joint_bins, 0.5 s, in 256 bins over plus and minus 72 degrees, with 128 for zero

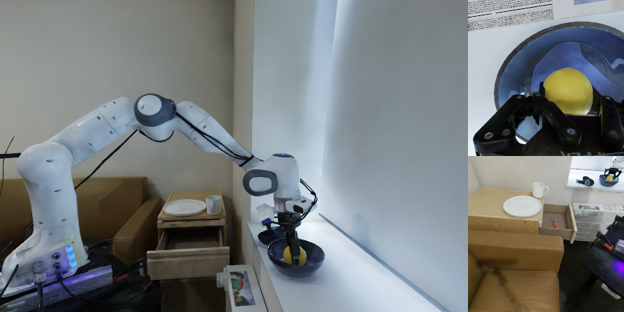R joints -25 55 -29 -83 32 138 -11, 497 -558 282, 7 -11 -99, 82 58 -1, 61. Camera -190 -855 713, 77 62 -13, 63 -78 1

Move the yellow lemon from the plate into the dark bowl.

128 128 128 128 128 128 128 78
